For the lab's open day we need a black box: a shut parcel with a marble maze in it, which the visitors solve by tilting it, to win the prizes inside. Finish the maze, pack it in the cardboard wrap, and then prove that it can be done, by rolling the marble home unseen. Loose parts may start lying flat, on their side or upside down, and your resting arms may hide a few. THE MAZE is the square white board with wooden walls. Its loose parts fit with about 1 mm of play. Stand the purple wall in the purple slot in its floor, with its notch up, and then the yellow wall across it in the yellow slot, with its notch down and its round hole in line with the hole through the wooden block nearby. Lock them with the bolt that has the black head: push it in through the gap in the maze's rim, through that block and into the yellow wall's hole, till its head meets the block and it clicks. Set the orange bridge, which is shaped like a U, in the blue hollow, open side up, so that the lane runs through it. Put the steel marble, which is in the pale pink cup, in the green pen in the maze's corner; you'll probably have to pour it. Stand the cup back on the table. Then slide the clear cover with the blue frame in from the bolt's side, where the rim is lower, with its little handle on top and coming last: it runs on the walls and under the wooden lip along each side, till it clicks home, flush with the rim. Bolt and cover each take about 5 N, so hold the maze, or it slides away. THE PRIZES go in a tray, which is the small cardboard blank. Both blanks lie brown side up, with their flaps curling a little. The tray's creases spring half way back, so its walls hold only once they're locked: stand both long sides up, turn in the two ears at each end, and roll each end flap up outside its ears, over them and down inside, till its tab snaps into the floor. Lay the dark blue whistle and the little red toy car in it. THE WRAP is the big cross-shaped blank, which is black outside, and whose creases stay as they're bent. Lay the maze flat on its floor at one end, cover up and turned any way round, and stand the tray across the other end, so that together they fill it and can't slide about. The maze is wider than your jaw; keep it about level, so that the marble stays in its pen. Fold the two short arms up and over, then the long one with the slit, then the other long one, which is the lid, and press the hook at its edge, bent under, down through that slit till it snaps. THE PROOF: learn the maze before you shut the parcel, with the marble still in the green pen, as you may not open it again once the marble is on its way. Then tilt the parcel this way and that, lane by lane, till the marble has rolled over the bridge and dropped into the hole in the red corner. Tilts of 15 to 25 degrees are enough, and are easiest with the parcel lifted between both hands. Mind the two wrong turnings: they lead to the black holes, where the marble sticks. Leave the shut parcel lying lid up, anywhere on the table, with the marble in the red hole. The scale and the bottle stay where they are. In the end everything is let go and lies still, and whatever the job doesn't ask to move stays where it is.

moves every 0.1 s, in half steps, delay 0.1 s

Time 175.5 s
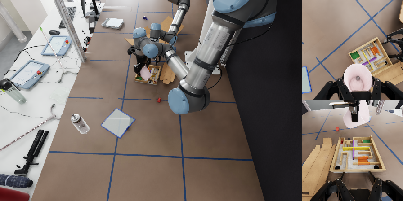C555 R497754511487581442402500522079 L483729469503600497568500573075

L498544500479500477490
L498546502475500471490
L498540502475500471490
L498536504471500467490
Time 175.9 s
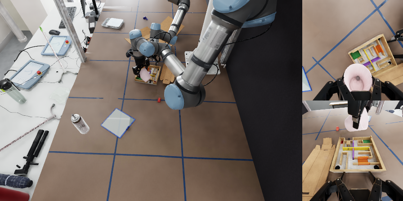C555 R497754511487581442402500522079 L483735469512599489568500573075

L496532504469500465490
L494526504467500465490
L494522504466500463490
L494514504471500467490
